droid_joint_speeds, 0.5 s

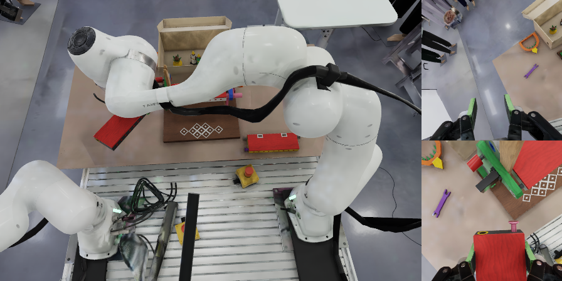R joints 40 24 35 -83 -25 101 116, 290 194 229, 17 -8 -98, -57 -82 -3, 73. L joints -40 -58 6 -121 41 95 2, 342 411 574, 66 22 -72, -26 -83 -49, 47. Camera -193 -21 939, 43 -2 -90, -7 -100 -1

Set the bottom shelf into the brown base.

[-0.11, -0.30, -0.02, -0.14, 0.22, -0.10, 0.14, 0.60, 0.00, 0.00, 0.00, 0.00, 0.00, 0.00, 0.00, 0.44]
